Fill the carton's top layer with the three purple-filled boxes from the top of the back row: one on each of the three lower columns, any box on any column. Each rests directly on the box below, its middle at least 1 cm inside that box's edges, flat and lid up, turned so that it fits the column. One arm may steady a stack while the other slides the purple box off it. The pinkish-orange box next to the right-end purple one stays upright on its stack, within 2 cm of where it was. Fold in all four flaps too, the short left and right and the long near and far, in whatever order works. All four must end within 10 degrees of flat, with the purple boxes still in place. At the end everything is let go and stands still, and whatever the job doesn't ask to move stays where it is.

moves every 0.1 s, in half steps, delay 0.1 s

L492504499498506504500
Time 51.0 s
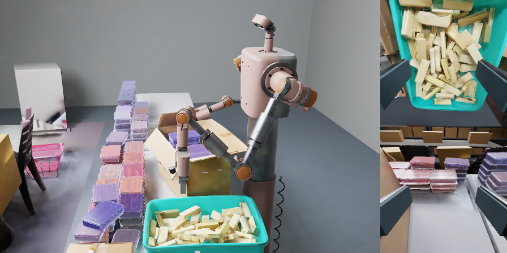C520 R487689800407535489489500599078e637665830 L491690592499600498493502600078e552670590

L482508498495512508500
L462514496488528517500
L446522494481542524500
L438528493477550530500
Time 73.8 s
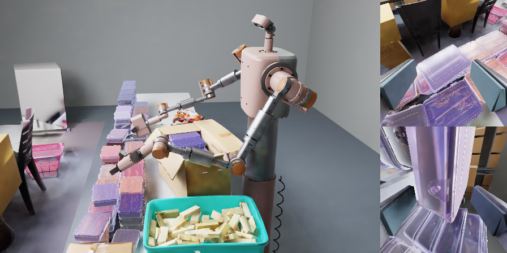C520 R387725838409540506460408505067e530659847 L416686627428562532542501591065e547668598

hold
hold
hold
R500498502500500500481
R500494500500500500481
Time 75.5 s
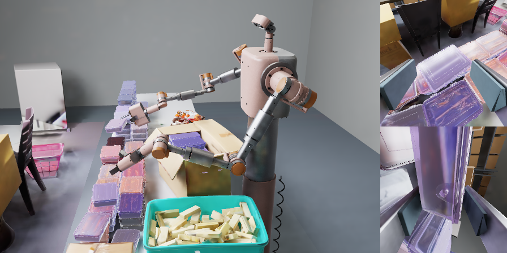C520 R387703837409541506459409503045e531652857 L416686627428562532542501591065e547668598

hold
hold
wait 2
R507492491500496500490
R512486479500494500490
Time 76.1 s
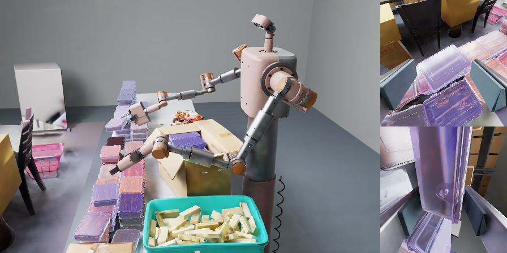C520 R388703837409541505459409503045e532652859 L416686627428562532542501591065e547668598

R532472449502486498490
R548458425504480498490
R562448410502476498490
R565444402502472496490
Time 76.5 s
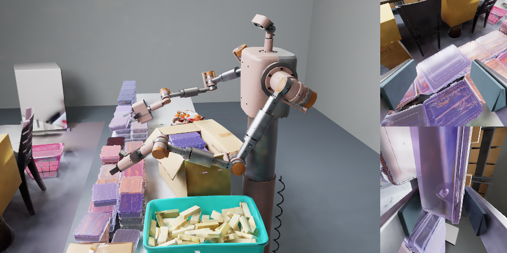C520 R396696823410542495458409497045e536649864 L416686627428562532542501591065e547668598

R567442401504472496490
R565440402504472496490e518486522
R565442400504472496490e514492516
R565440400500474498490
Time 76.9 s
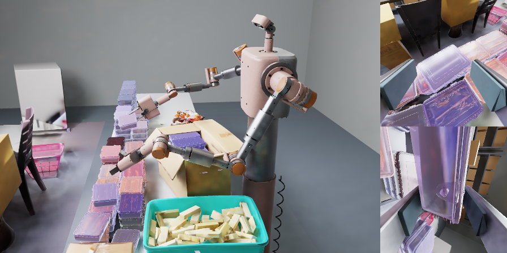C520 R410684803414546478457411485045e539644870 L416686627428562532542501591065e547668598

R565444404502472498490
R562446406502472496490
R562450410502474496490e494496497
R560452412504474498490e493506491
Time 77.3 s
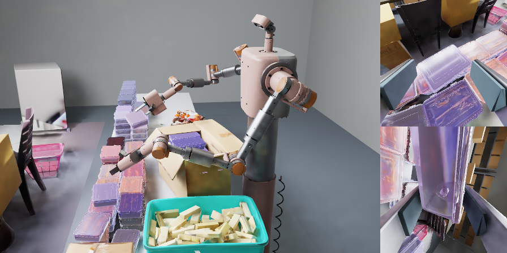C520 R423673784421548463459413474045e538641872 L416686627428562532542501591065e547668598

R559454416502472496490
R560456412502470496490
R569452399504464496490
R583448384507456495490e465508468
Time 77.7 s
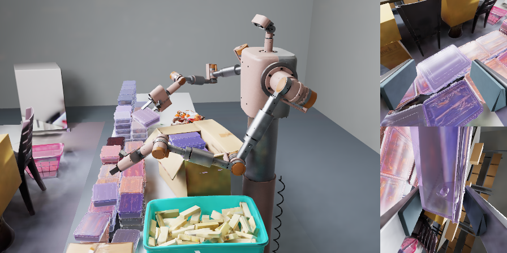C520 R436665766432552448464415462045e534640869 L416686627428562532542501591065e547668598

R587452383505454492490e460518456
R583454386503454492490
R582470388505452494490
R580476388505452494490e448522426
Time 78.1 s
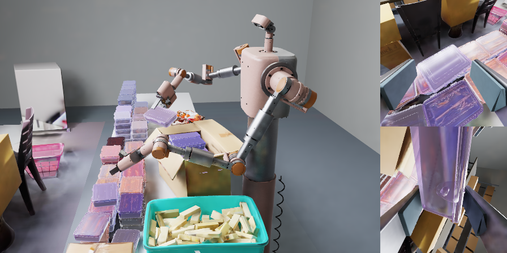C520 R454656742456557430477418448045e525642860 L416686627428562532542501591065e547668598

R578488388505454492490e451536410
R579492386503456492490
R574500391505458494490
R570508395505460494490e461528395
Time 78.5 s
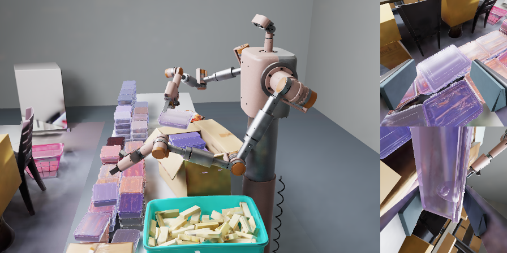C520 R469655720482561423492421439045e515646843 L416686627428562532542501591065e547668598

R568516393505462494490e471538380
R568518387503462492490
R570524387505462492490
R570528387507462495490e484516372
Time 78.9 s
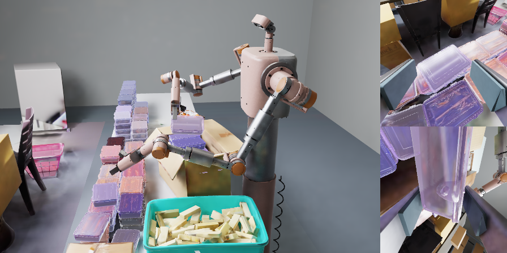C520 R483659699506564424507423436045e509650821 L416686627428562532542501591065e547668598

R570532387507462495490e495520363
R572528387505462492490
R562542406503470494490
R552554425502478496490e523520414
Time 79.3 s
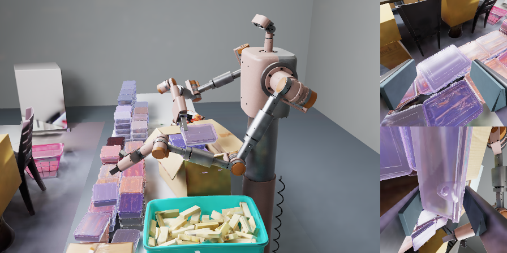C520 R496666678526566430522425437044e508652799 L416686627428562532542501591065e547668598

R537568458502488496490e536538446
R527572477
R515558494
R506544499
